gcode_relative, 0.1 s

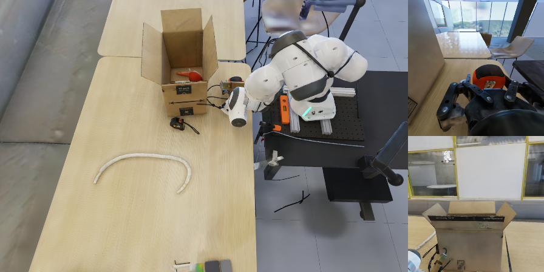R 357 -149 42, 5 -95 -30, -100 -5 -1, 84. Camera 459 793 1175, 3 -46 -88, -100 -7 0

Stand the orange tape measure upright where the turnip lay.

G91 G1 X-0.9 Y1.3 Z2.4
